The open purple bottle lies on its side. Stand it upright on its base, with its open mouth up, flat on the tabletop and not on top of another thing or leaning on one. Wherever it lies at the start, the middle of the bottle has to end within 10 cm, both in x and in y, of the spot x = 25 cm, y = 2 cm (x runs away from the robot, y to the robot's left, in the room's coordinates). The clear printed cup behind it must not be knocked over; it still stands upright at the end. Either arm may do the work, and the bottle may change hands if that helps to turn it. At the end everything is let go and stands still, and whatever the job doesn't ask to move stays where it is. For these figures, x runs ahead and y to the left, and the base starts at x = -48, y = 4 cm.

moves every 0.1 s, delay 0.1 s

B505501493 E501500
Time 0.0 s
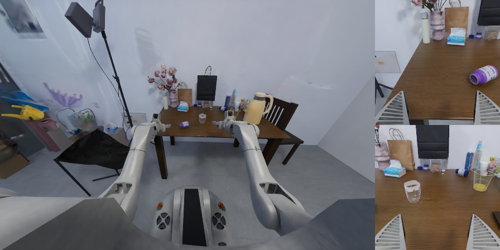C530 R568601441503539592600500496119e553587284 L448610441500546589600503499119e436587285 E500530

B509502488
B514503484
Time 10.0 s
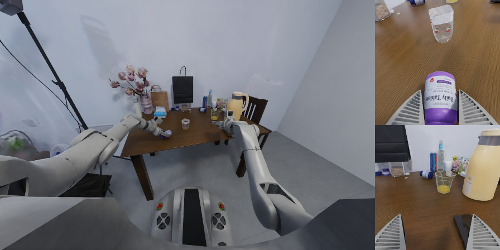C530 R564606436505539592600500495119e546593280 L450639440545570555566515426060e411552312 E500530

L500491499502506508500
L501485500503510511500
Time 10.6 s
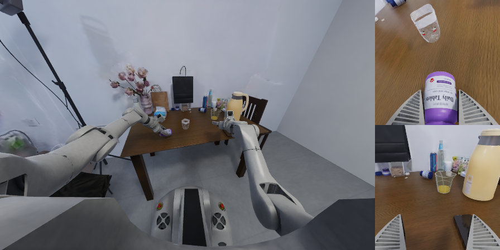C530 R564606436505539592600500495119e546593280 L450633440539577551544532416060e411548313 E500530

L508481505505514514500
L509482505505514514500
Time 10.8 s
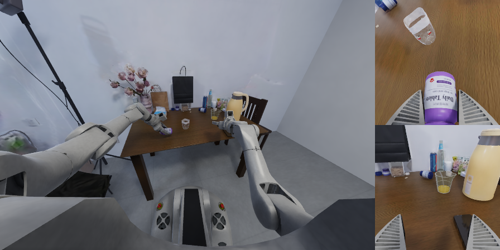C530 R564606436505539592600500495119e546593280 L451631440535579550533539414060e412546314 E500530

L509483505505514514500
L511485505505514514500
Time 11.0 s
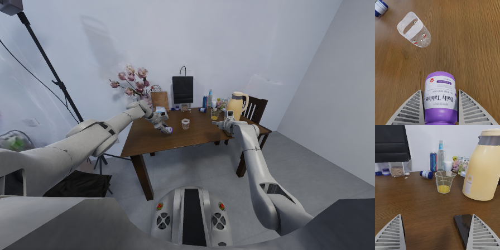C530 R564606436505539592600500495119e546593280 L452628441531581549520545413060e413543316 E500530

L512486506505514514500
L513487505505514514500
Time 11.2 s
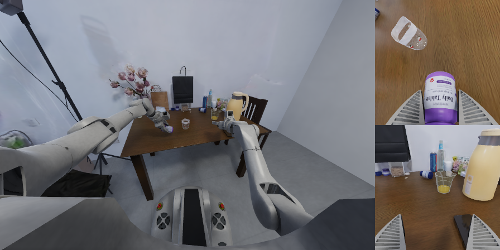C530 R564606436505539592600500495119e546593280 L453626442527583549507549413060e414541317 E500530

L513488505505514514500
L514490505505514514500
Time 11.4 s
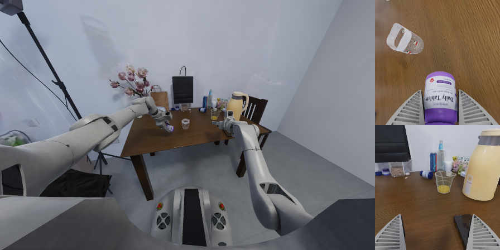C530 R564606436505539592600500495119e546593280 L455624443523584549494552415060e416539318 E500530

L515491505504514514500
L515493505504514514500
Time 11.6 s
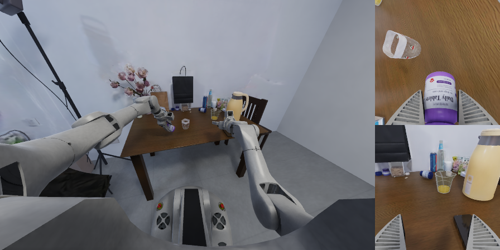C530 R564606436505539592600500495119e546593280 L457623443519584550480553418060e418537319 E500530

L514493505504514514500
L514495505505514514500
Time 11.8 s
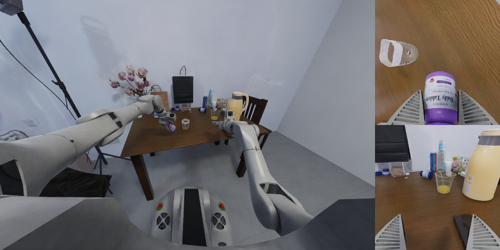C530 R564606436505539592600500495119e546593280 L459623444515585551467553422060e420535321 E500530

L514495505505514514500
L514497504504514514500
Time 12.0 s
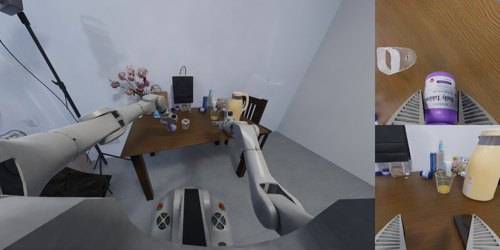C530 R564606436505539592600500495119e546593280 L461622445511585552455551427060e423534321 E500530

L514497504504514514500
L514499504504514514500
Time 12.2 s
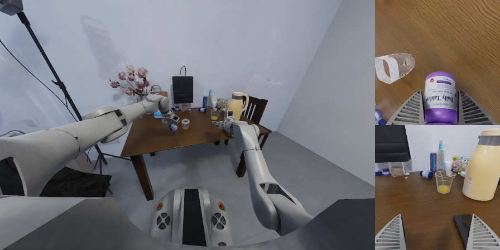C530 R564606436505539592600500495119e546593280 L463622446507584554443548433060e425533322 E500530

L514500504504514515500
L513501504504514515500
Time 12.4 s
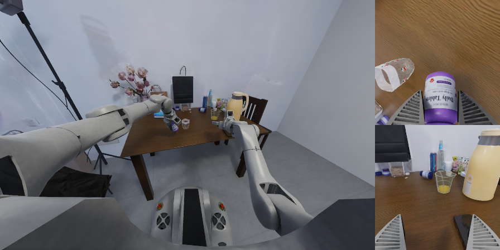C530 R564606436505539592600500495119e546593280 L465623446504583556432543441060e428532323 E500530

L513501504504514514500
L511503503504514514500
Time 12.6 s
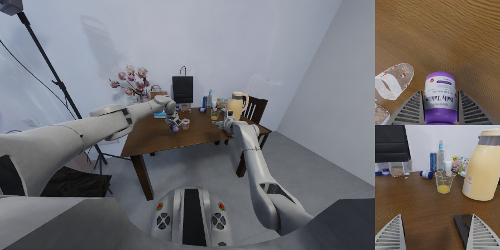C530 R564606436505539592600500495119e546593280 L467623447500581558422537449060e431531323 E500530

L510504503504513514500
L510505502504514514500
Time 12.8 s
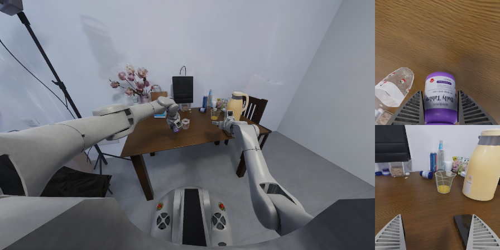C530 R564606436505539592600500495119e546593280 L468624448497579561414530458060e433531324 E500530

L511505502504514514500
L508506501503513513500
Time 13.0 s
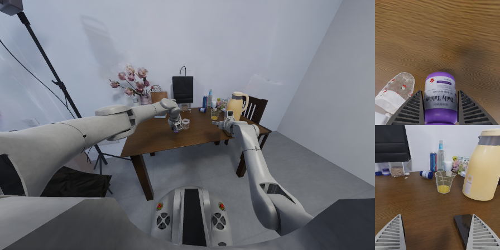C530 R564606436505539592600500495119e546593280 L470625449495577564408522467060e435532324 E500530

L507505501503511511500
L506504501502509509500
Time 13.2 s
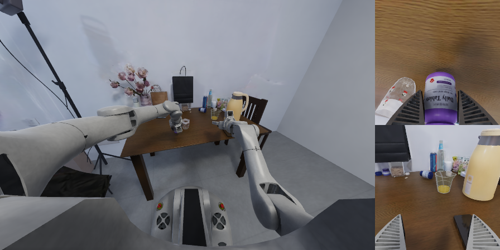C530 R564606436505539592600500495119e546593280 L471627449494575566404514475060e436532324 E500530

L505505501502508508500
L503505501502508509500
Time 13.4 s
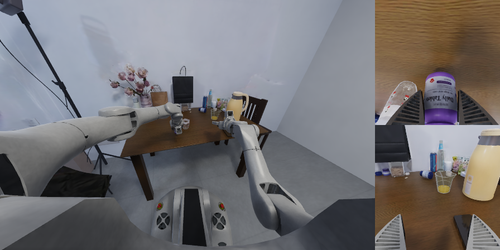C530 R564606436505539592600500495119e546593280 L472628449493573568402508481060e437532324 E500530

L503506500502509509500
L504503499501506506500
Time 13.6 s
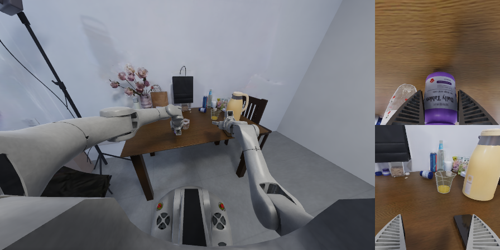C530 R564606436505539592600500495119e546593280 L472629449492571570401502487060e438533324 E500530

L502500499501502502500
hold
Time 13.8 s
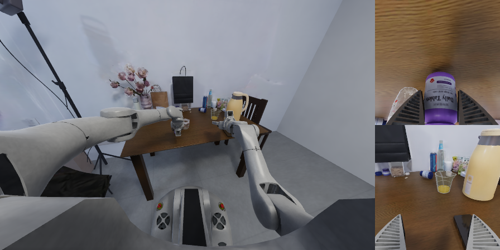C530 R564606436505539592600500495119e546593280 L473630449492570571400499490060e438533324 E500530

hold
hold
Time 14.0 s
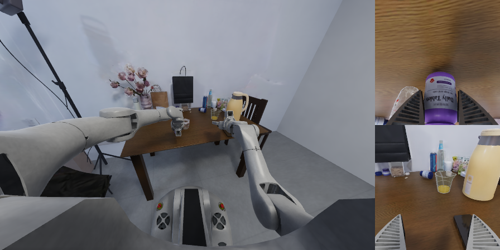C530 R564606436505539592600500495119e546593280 L473629449493570571400499490060e437533324 E500530

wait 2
L500503501
L500506501
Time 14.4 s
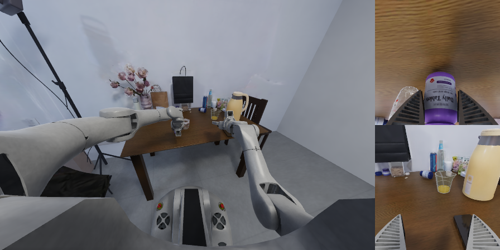C530 R564606436505539592600500495119e546593280 L473630449492570571400499490060e437533324 E500530

L501507500
L501507500
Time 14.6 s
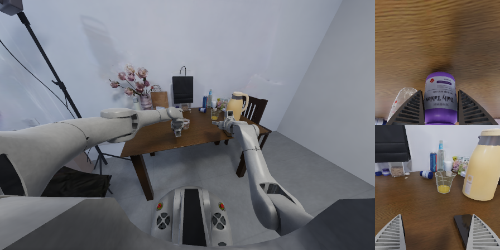C530 R564606436505539592600500495119e546593280 L473631449492570571400499490060e438534324 E500530

L501507500
L501507500
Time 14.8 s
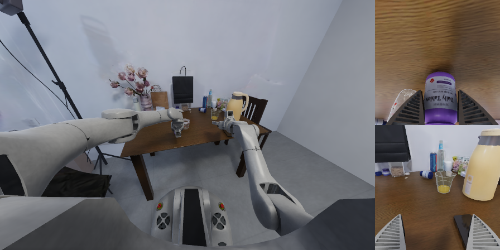C530 R564606436505539592600500495119e546593280 L473632449492570571400499490060e439534324 E500530

L501507500
L501507500
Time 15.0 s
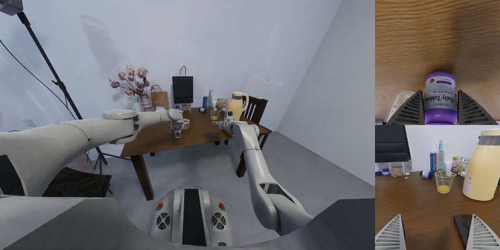C530 R564606436505539592600500495119e546593280 L473633449492570571400499490060e439535324 E500530

L501505500
L501505500
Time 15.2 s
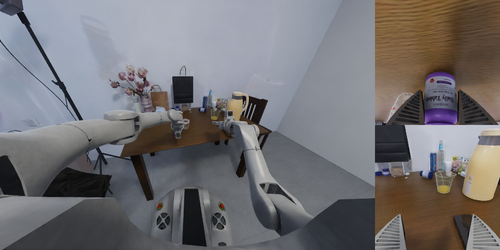C530 R564606436505539592600500495119e546593280 L473634449492570571401499490060e440535324 E500530

L501506500
L500500500
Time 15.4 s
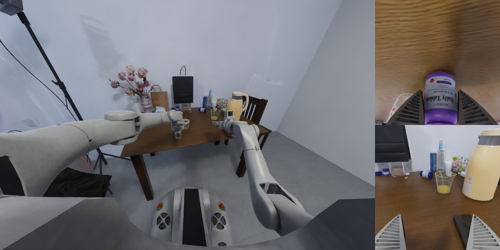C530 R564606436505539592600500495119e546593280 L473635450492570571401499490060e440536324 E500530

L500500500
hold
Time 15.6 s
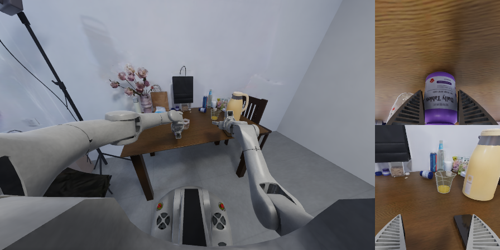C530 R564606436505539592600500495119e546593280 L473635450492569572401499490060e440536324 E500530

hold
L502501499
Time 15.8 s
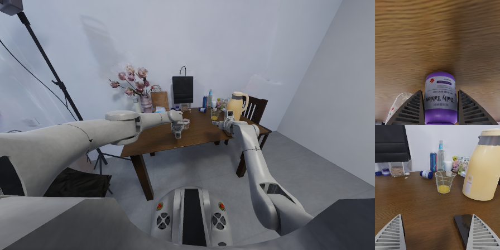C530 R564606436505539592600500495119e546593280 L472635450492570571401499490060e441536324 E500530

L502501499500500500537
L501501499500500500537
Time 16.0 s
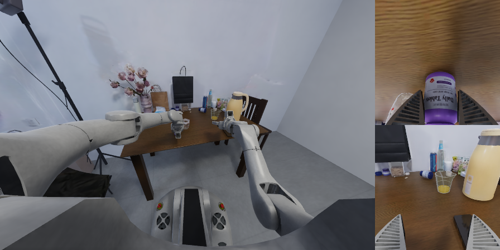C530 R564606436505539592600500495119e546593280 L473635450492570571401499490067e441536324 E500530

L501501500500500500523
L499501500500500500505
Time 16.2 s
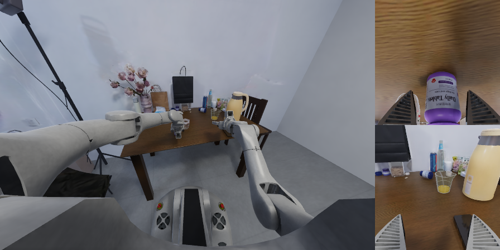C530 R564606436505539592600500495119e546593280 L473635450492570571400499490093e441536324 E500530

hold
hold
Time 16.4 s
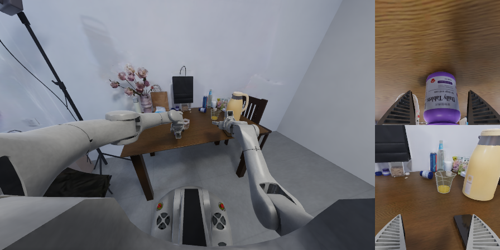C530 R564606436505539592600500495119e546593280 L473635450492570571400499490095e441536324 E500530

hold
L501489495
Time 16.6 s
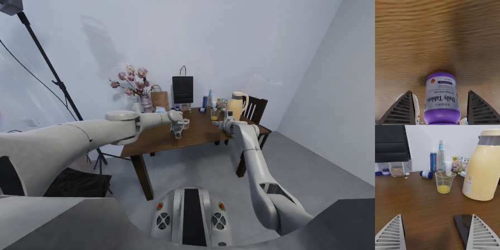C530 R564606436505539592600500495119e546593280 L473635450492570571400499490095e440536324 E500530

L502478489
L502462483
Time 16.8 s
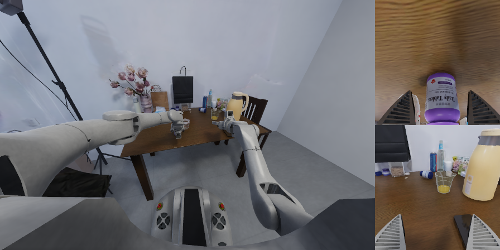C530 R564606436505539592600500495119e546593280 L473633448492570571400498491095e437535324 E500530

L501454479
L501449478
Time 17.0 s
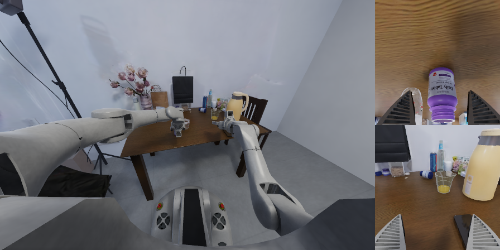C530 R564606436505539592600500495119e546593280 L474625443492570571400498490095e430533323 E500530

L501449478
L500469487
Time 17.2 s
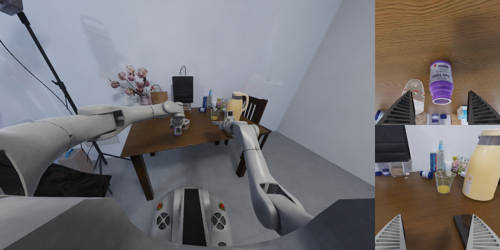C530 R564606436505539592600500495119e546593280 L474616439492570571401499490095e423530322 E500530

L499489497
L499499500
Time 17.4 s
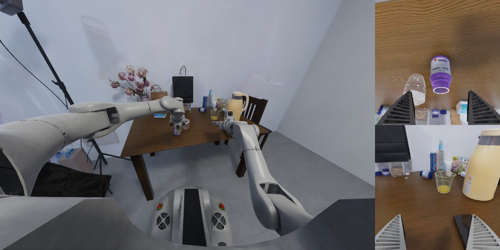C530 R564606436505539592600500495119e546593280 L474611437492569572400499490095e420528321 E500530

hold
hold
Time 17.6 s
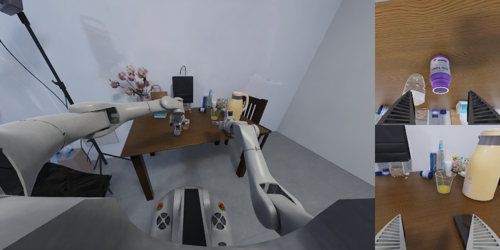C530 R564606436505539592600500495119e546593280 L474611437492569572400499490095e420528321 E500530

hold
hold
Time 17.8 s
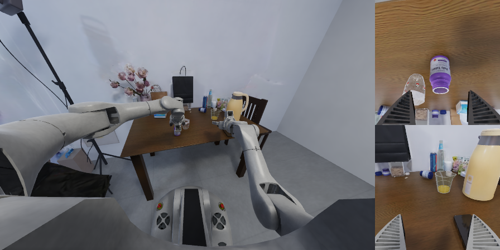C530 R564606436505539592600500495119e546593280 L474611437492570571400499490095e420528321 E500530

hold
hold
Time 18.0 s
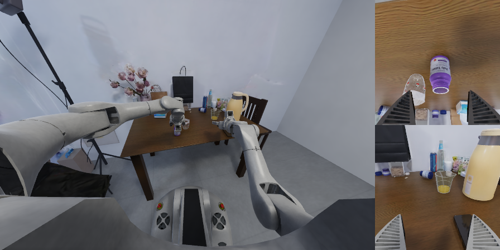C530 R564606436505539592600500495119e546593280 L474611437492570571400499490095e420528321 E500530

hold
hold
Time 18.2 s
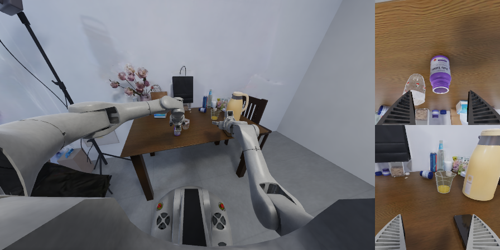C530 R564606436505539592600500495119e546593280 L474610437492570571400499490095e420528321 E500530

hold
hold
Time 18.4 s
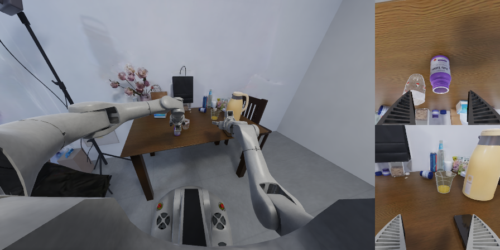C530 R564606436505539592600500495119e546593280 L474610437492570571400499490095e420528321 E500530

hold
hold
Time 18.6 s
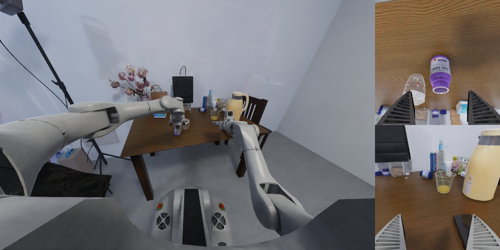C530 R564606436505539592600500495119e546593280 L474610437492570571400499490095e420528321 E500530

done
